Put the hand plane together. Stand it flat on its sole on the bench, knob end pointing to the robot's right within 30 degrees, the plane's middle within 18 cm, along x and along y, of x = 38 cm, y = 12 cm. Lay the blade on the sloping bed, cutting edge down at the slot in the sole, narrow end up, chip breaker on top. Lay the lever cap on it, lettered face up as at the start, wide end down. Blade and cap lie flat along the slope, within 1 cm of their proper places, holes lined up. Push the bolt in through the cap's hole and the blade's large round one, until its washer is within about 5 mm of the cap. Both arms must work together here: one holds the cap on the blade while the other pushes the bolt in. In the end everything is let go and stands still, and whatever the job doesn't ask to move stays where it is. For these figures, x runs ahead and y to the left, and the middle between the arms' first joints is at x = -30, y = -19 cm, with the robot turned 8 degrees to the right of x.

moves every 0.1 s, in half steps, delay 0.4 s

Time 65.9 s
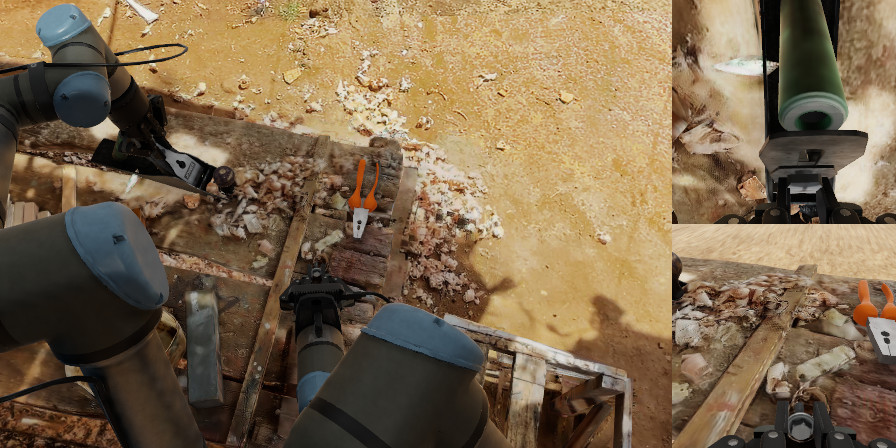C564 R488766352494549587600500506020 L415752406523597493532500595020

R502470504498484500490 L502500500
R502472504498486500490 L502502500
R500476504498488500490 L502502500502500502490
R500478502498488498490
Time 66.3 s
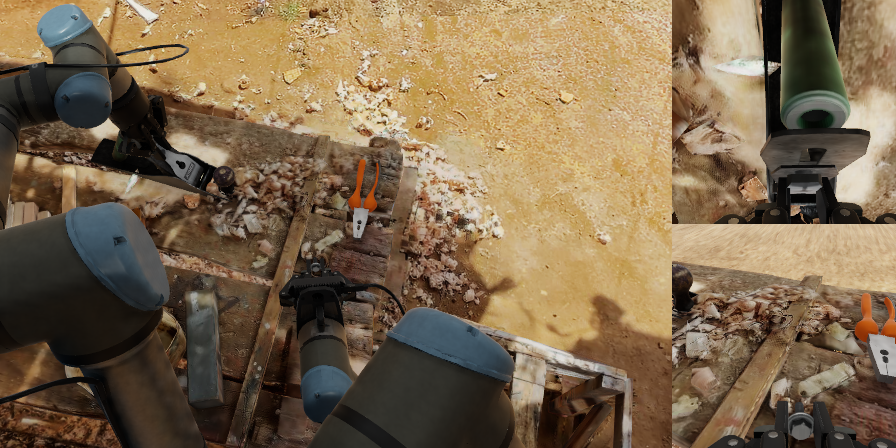C564 R488762352491550586600500510020 L415752405523597492532500595020

R500480504496488498490 L500502498
R502480502496488500490 L500500498
R502482504498490500490 L502502498
R500484502498490500490
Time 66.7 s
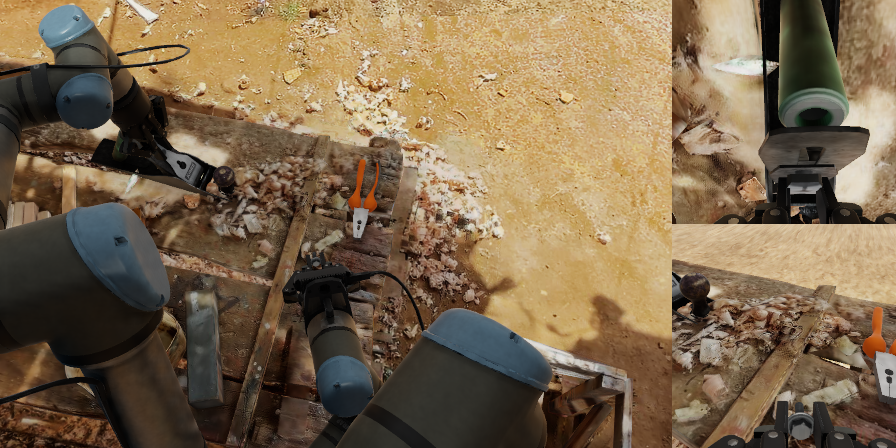C564 R488757353484551585598500519020 L416752406522597493532500595020

R500486502498492500490
R500486502498492500490
R500488504500494500490
R500488502500494500490 L500502500
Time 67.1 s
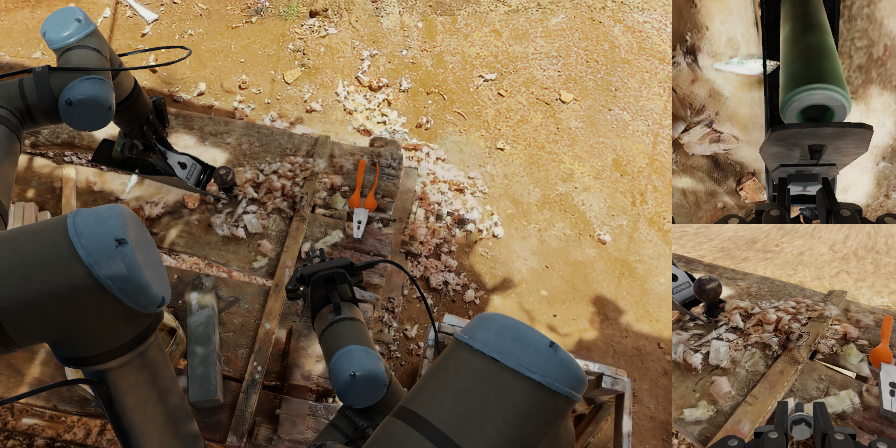C564 R488754353478552582597499526020 L416753405522597493532500595020

R500490502500494500490
R500488502500494500490
R502492502498494500490 L500500500
R500490502 L502502500
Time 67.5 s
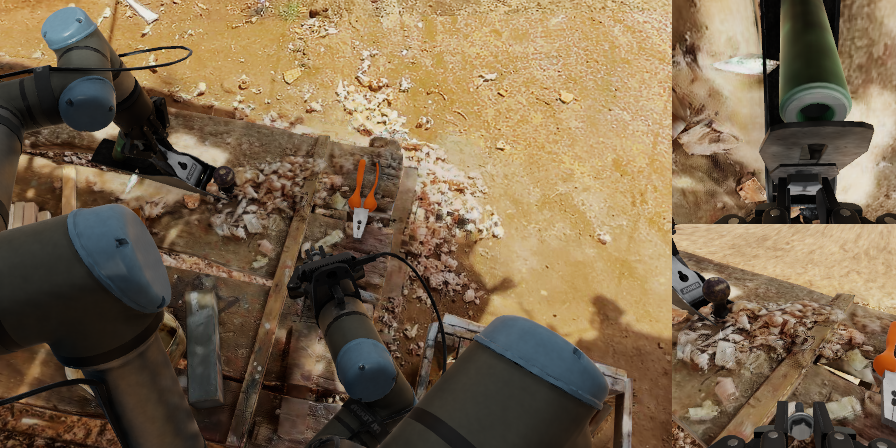C564 R488753353475553581595500530020 L416753405522597493532500595020

R500492502498496500490
R500490502
R500490502500494500490
R500490500
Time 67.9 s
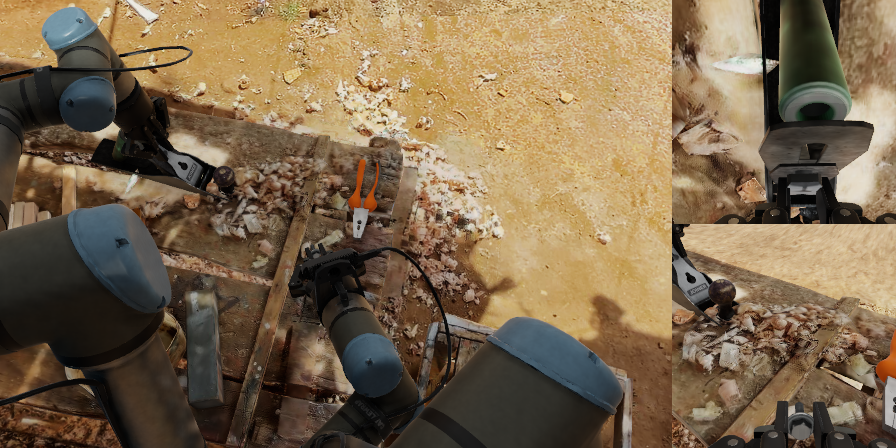C564 R488751354472554579594500534020 L416753405522597493532500595020

R500492500
R500492502500496500490 L500502498
R502492502
R502492502500494500490
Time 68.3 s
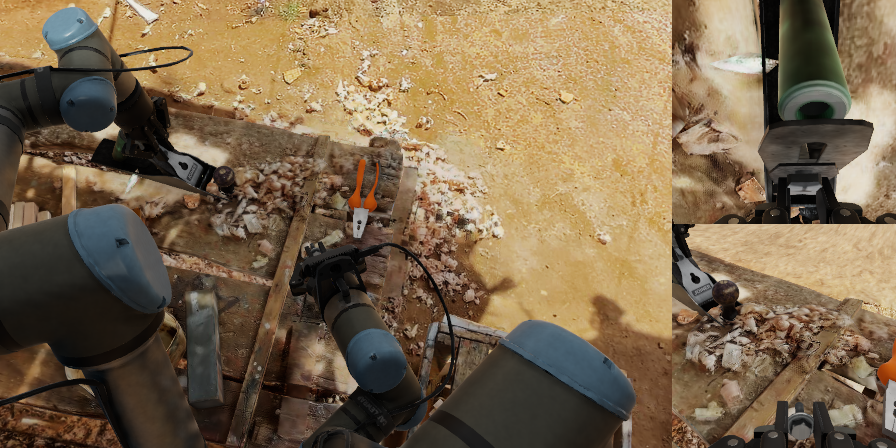C564 R488750354470554579593500536020 L416753405522597493532500595020

R500490500 L500500500
R500494500
R500494500
hold
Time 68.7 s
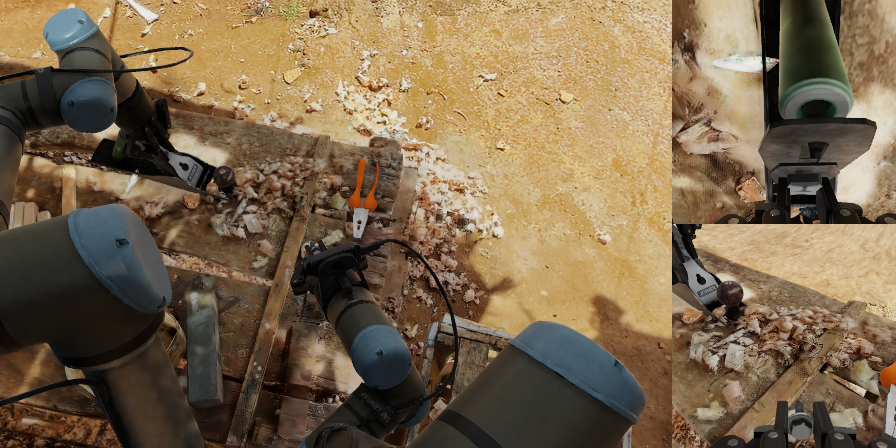C564 R488749354468554578593500538020 L417753405522597493532500595020

hold
hold
hold
hold
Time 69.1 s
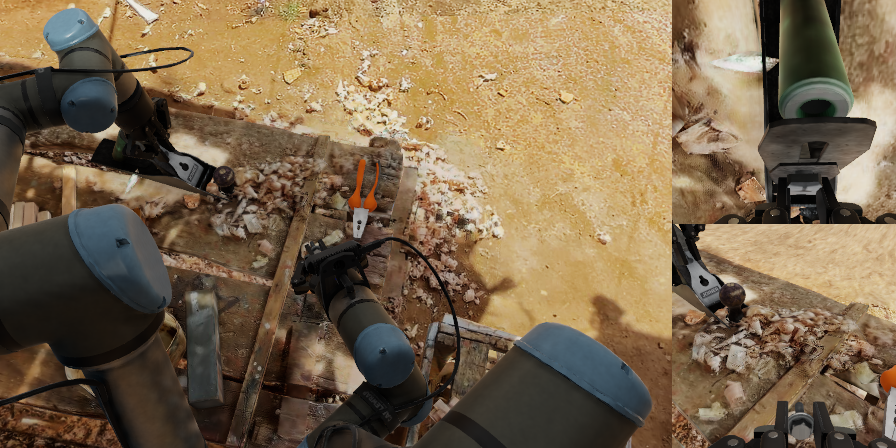C564 R488748354467554577592500539020 L417753405522597493532500595020

R491502505498496498490
R472510515496490496490
R443516532493482491490
R415528548491474487490
R394532560488468483490
R381536567488460481490
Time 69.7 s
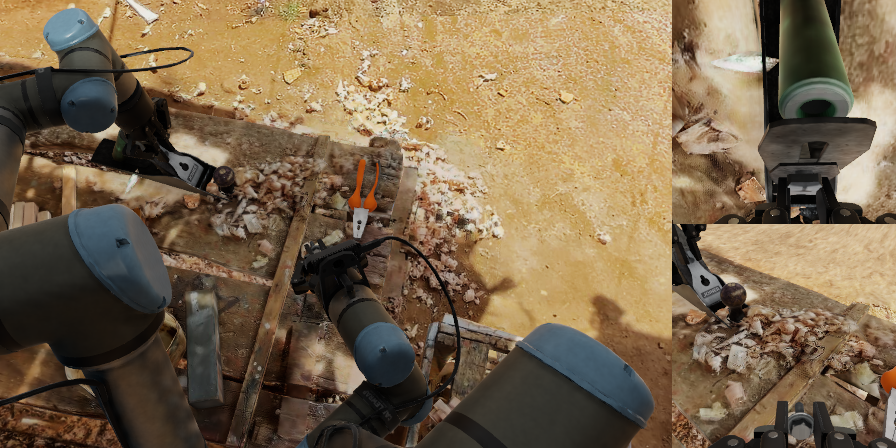C564 R487749355467555577592499540020 L417753405522597493532500595020

R373530568486456482490
R371526568485452484490
R375516564485452486490
R384510557487450489490
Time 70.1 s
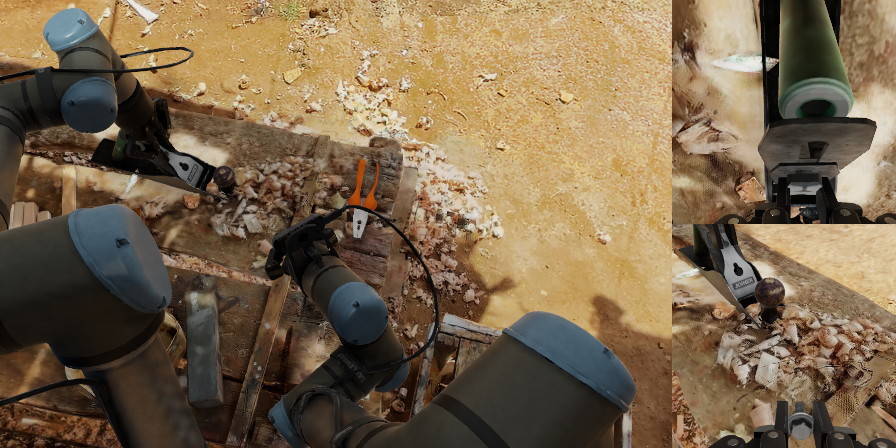C564 R472753363459562567583495555020 L417753405522597493532500595020

R395500548489452493490
R409494541488456497490
R424488533490462499490
R441488524492470499490
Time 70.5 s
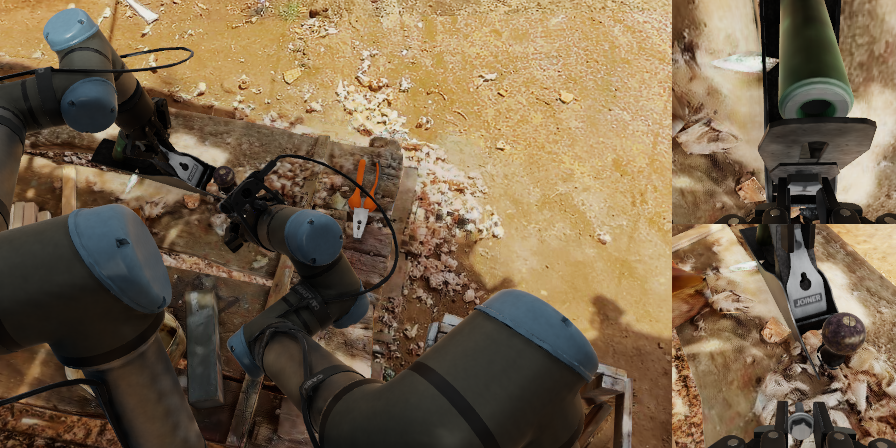C564 R449756375449572547563494578020 L417753405522597493532500595020

R456490516494476499490
R475494512496486500490
R489500505498494500490
R498504500
